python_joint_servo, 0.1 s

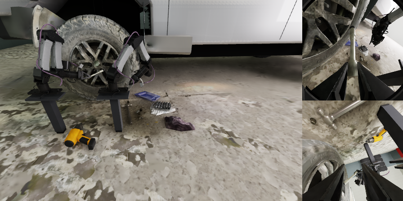R joints -36 138 81 -71 -29 52, 260 -320 290, -15 71 -69, -97 5 26, 39. L joints -19 120 11 85 38 -11, 265 31 357, 48 -82 -32, -70 -58 43, 22. Camera -878 -454 789, 86 -4 -51, -4 -100 0
right.servo_j([-0.628, 2.417, 1.411, -1.231, -0.510, 0.912])
right.gripper.move(0.039)
left.servo_j([-0.323, 2.094, 0.186, 1.481, 0.667, -0.192])
left.gripper.move(0.022)

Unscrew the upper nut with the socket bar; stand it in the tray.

right.servo_j([-0.583, 2.407, 1.370, -1.325, -0.652, 0.863])
left.servo_j([-0.271, 2.197, 0.243, 1.455, 0.875, -0.019])
left.gripper.move(0.000)
